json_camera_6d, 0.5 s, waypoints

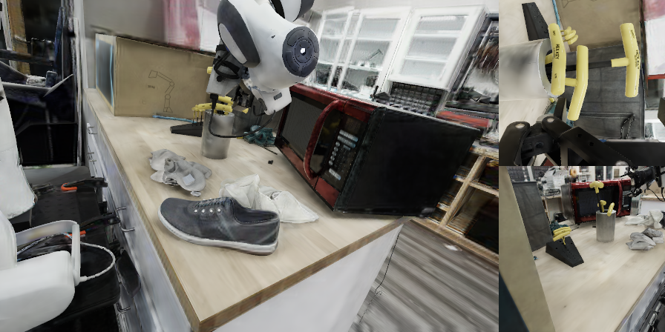R -32 -230 682, -33 -17 93, 27 -96 -8, 88. Camera 313, 19 -91 -38
{"arm": {"position": [-0.032, -0.230, 0.682], "rotation": [-0.904, -0.222, -0.366, 0.267, -0.961, -0.077], "gripper": 0.088}}

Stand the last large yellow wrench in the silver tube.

{"arm": {"position": [-0.030, -0.225, 0.684], "rotation": [-0.902, -0.225, -0.367, 0.266, -0.962, -0.062], "gripper": 0.088}}
